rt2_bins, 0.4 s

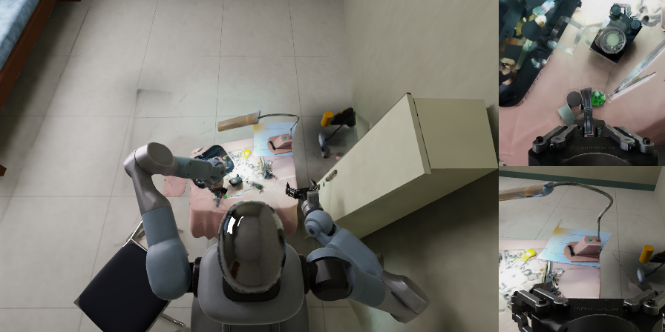R 437 -231 228, 83 7 -55, 11 -99 5, 104. L 442 140 35, -1 -1 -100, -42 -91 1, 13. Camera -95 11 1386, 47 -2 -88, -2 -100 1

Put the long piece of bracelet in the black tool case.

0 128 128 128 128 128 128 0 191 161 138 128 128 41 255
